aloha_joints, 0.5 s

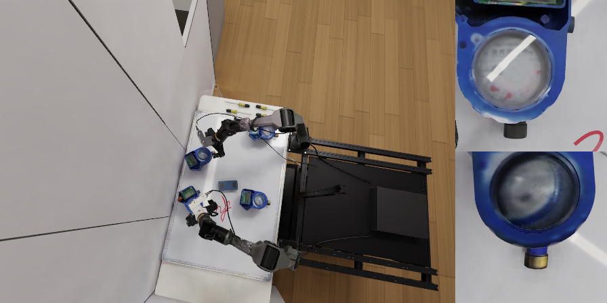R joints 13 115 -97 11 51 -27, 480 -162 160, 36 25 -90, 57 -82 0, 100. L joints -12 115 -100 -15 57 38, 477 155 164, 29 -29 -91, -71 -71 0, 100. Camera 342 119 1288, 4 -24 -97, -99 -16 0
[-0.216, 2.008, -1.751, -0.257, 0.994, 0.665, 1.00, 0.230, 2.005, -1.691, 0.188, 0.891, -0.474, 0.99]

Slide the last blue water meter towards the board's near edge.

[-0.163, 2.102, -1.866, -0.343, 1.027, 0.809, 1.00, 0.246, 2.096, -1.822, 0.196, 0.924, -0.509, 1.00]
